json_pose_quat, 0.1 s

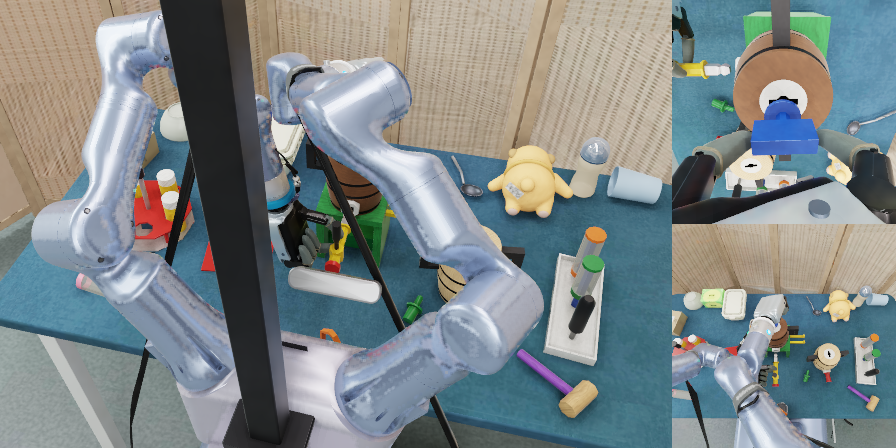R 487 20 339, 3 -16 -99, 100 2 2, 45, tips 3 67 133, 5 133 140, -7 87 84, -25 86 81, -44 91 80. L 343 16 168, 18 -95 -26, -5 25 -97, 17, tips 0 73 134, 1 115 142, 11 83 87, 29 84 82, 48 90 80. Camera -438 -171 1050, 67 17 -72, 24 -97 0
{"right": {"position": [0.487, 0.020, 0.339], "rotation": [0.066, 0.698, 0.711, -0.048], "gripper": 0.045, "thumb": [0.003, 0.067, 0.133], "index": [0.005, 0.133, 0.140], "middle": [-0.007, 0.087, 0.084], "ring": [-0.025, 0.086, 0.081], "little": [-0.044, 0.091, 0.080]}, "left": {"position": [0.343, 0.016, 0.168], "rotation": [0.056, -0.078, 0.789, -0.607], "gripper": 0.017, "thumb": [0.000, 0.073, 0.134], "index": [0.001, 0.115, 0.142], "middle": [0.011, 0.083, 0.087], "ring": [0.029, 0.084, 0.082], "little": [0.048, 0.090, 0.080]}}

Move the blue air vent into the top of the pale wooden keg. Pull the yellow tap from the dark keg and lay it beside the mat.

{"right": {"position": [0.488, 0.022, 0.348], "rotation": [0.063, 0.699, 0.711, -0.043], "gripper": 0.035}, "left": {"position": [0.344, 0.018, 0.167], "rotation": [0.057, -0.078, 0.790, -0.605], "gripper": 0.011, "thumb": [0.000, 0.072, 0.135], "index": [0.001, 0.116, 0.142]}}
